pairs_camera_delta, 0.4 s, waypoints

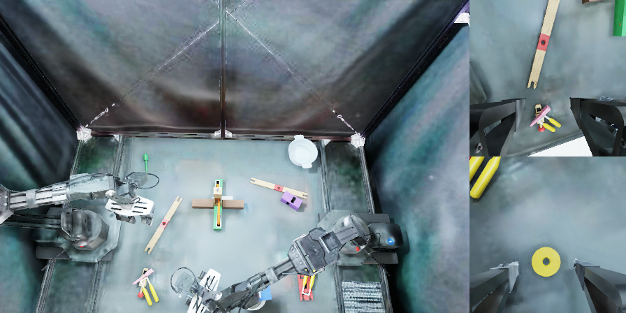R -137 452 1109, -46 15 87, 47 -79 39, 55. L -304 212 1046, 18 55 82, 96 7 -26, 50. Camera 1228, 3 -43 -90

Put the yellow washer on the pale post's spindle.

R: position x=-1 y=-1 z=-4 rotation rx=-0.2 ry=-0.4 rz=+0.2 grip=+1 | L: position x=-9 y=+1 z=-7 rotation rx=+5.9 ry=+0.6 rz=+6.5 grip=+1
